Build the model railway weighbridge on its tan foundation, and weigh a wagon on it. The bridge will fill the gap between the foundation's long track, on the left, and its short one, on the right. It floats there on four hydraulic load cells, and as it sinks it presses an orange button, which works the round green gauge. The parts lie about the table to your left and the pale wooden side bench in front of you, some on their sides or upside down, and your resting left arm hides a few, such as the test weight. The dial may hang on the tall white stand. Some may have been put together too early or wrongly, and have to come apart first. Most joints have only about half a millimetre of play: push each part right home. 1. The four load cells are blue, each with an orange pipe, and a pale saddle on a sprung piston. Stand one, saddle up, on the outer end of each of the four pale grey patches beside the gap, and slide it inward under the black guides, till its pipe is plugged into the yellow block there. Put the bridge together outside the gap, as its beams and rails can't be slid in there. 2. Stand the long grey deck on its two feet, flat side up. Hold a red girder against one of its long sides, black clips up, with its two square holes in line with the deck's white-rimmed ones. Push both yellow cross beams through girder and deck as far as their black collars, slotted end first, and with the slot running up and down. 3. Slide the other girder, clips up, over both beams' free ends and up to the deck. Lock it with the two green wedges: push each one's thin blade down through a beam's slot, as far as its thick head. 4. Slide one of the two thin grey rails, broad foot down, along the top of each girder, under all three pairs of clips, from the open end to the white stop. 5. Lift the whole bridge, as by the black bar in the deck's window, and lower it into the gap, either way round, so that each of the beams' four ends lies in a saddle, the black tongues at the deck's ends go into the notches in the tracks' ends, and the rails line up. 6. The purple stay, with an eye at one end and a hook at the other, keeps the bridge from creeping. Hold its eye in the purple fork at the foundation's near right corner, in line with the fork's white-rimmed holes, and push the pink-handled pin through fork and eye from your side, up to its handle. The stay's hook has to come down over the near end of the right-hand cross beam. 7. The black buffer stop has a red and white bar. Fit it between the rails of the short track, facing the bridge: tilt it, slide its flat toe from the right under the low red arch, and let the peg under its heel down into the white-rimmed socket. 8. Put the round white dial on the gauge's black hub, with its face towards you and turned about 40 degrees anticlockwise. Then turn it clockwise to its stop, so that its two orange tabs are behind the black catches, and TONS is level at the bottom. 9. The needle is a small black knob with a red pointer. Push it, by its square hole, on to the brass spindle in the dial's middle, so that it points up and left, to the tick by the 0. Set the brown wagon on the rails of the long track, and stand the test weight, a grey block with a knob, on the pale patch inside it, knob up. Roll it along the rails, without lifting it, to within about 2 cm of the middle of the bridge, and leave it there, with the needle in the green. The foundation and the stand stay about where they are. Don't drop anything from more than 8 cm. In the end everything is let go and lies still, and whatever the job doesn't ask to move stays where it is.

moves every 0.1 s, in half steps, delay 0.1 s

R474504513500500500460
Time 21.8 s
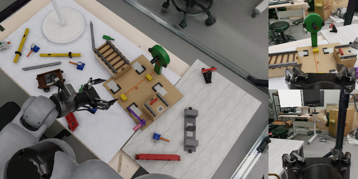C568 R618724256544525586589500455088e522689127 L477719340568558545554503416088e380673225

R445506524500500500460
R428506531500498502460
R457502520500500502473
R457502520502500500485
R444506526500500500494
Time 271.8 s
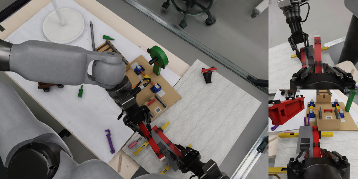C568 R531745286451562561576497564029e550708155 L514714286539577449414512451019e397626328

L543508371482506501490e625452566
L525520384487502506490e631450553
L503532398490500512490e637446540
L486544419497496517490e638446525
L474554444503492520490e636446511
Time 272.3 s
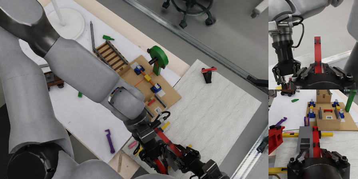C568 R531745286451562561576497564029e550708155 L524717257537571440414503449019e429614341

L462562466510490521490e632446498
L452566490514490522490e626450487
L445564509518490521490e616454478
L446560527524490520490e603460472
L446552538525492518490e590466468
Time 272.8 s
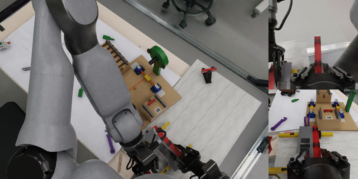C568 R531745286451562561576497564029e550708155 L516733254530583453421495440019e460602340

L451542543523494514490e576470469
L458532542520494511490e560476472
L471522533515496508490e543484478
L481512519509498505490e526490485
L491504510e511496494
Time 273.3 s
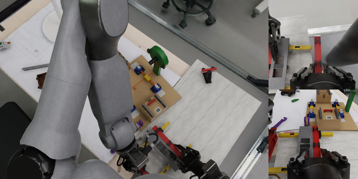C568 R531745286451562561576497564029e550708155 L506742264523593470425498434019e477596334

L496502503
hold
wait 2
L500500502502500498490
L501500504504502497490
L503500504
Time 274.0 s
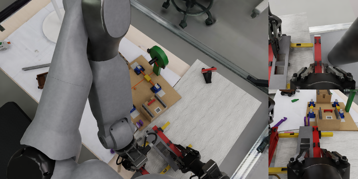C568 R531745286451562561576497564029e550708155 L506742265524593472425500434019e477595333

L510502510e479506510
L512500510e474508515
L515500508
L511500506
L512500510
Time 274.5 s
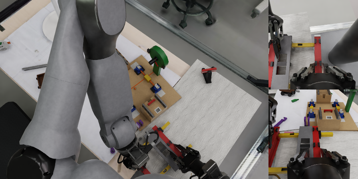C568 R531745286451562561576497564029e550708155 L507742266523593472424500435019e475596334

L514498510
L516498511
L516500511e487502504
L512500510e487504506
L507500505
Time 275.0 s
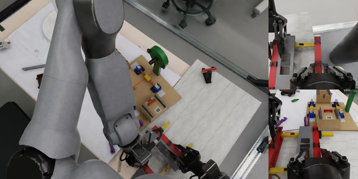C568 R531745286451562561576497564029e550708155 L509742268523593472424500435019e474595334

L505500503
L505500503
L503500504
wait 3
L502500502
L502498502
L514498510
L523500518
L528500524
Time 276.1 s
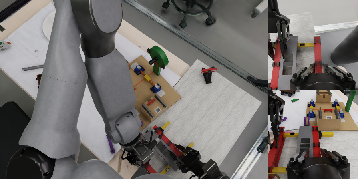C568 R531745286451562561576497564029e550708155 L511742270524593472424500435019e473595335

L528500524
L528498524
L524498520
L519500515
L514500510
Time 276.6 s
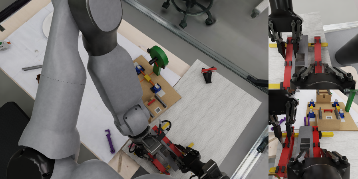C568 R531745286451562561576497564030e550708155 L517742275524593473424500435019e473593334

L514500508
L512500508
L512500508e492502503
L512500508e492502503
L509500507
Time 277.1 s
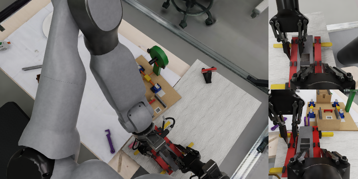C568 R531745286451562561576497564030e550708155 L520742278524593473424500435019e472593334

L505500503
L502500502
L502500502
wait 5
L502500502500500500514
L502500502500500500510
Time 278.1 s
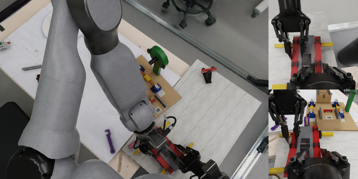C568 R531745286451562561576497564030e550708155 L521742278524593472424500435019e472593334

L502500502500500500507
L497498496
L497498494
L497498496
L488468502
L479436510
L468416493502498500505
